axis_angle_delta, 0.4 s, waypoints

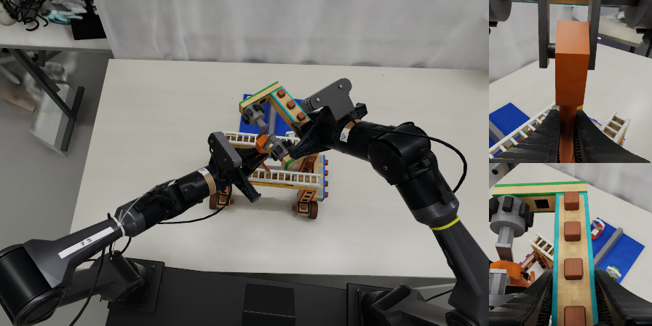R 301 -55 386, 54 47 -70, 65 -76 -1, 31. L 272 22 283, 63 -74 -25, -76 -65 1, 12. Camera -38 35 950, 39 3 -92, 11 -99 2

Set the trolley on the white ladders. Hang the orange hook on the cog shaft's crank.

right position: 0.0 0.0 0.0; gripper: 0.0
left position: 0.0 0.1 -0.4; rotation: 0.52 0.86 -0.03 0.6; gripper: 3.4
